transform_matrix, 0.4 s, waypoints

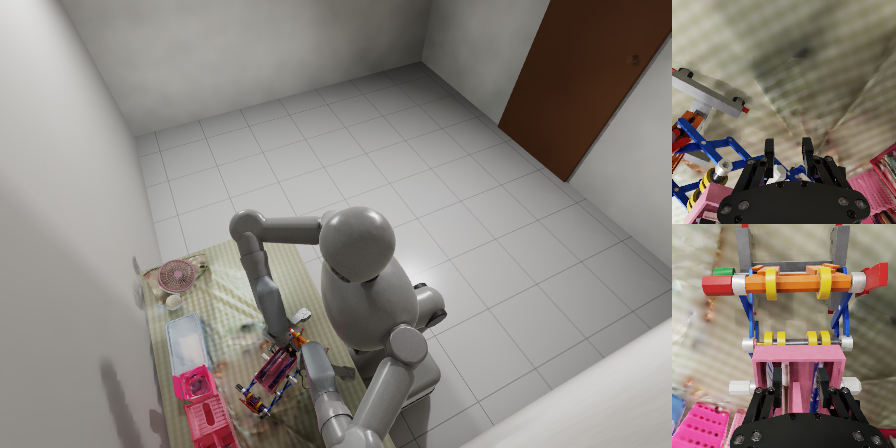R 288 -47 216, -6 -2 -100, -45 89 1, 33. L 235 101 203, 0 0 -100, 47 88 0, 27. Camera 327 463 1615, -26 -56 -79, -90 43 0
right matrix: -0.889 -0.455 -0.057 0.288 -0.454 0.891 -0.020 -0.047 0.059 0.008 -0.998 0.216; gripper: 0.033
left matrix: -0.884 0.468 -0.001 0.235 0.468 0.884 0.002 0.101 0.001 0.001 -1.000 0.203; gripper: 0.027

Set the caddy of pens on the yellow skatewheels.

right matrix: -0.889 -0.454 -0.056 0.289 -0.453 0.891 -0.020 -0.050 0.059 0.008 -0.998 0.244; gripper: 0.034
left matrix: -0.883 0.470 0.000 0.235 0.470 0.883 0.002 0.101 0.001 0.002 -1.000 0.203; gripper: 0.028
